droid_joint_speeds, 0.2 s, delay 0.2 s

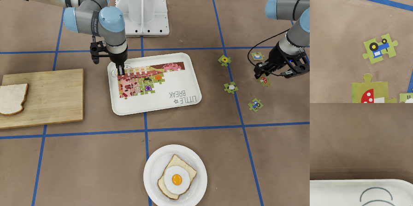R joints 20 -58 98 -88 103 160, 332 -104 17, 0 -1 -100, -99 -10 0, 0. L joints -50 -90 -109 -105 -123 -66, 425 473 102, -1 -1 -100, 23 -97 0, 45. Camera 852 -40 828, -41 8 -91, 8 100 5

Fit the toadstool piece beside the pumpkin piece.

[0.00, 0.00, 0.00, 0.00, 0.00, 0.00, 1.00, 0.00, 0.00, 0.00, 0.00, 0.00, -0.04, 0.61]
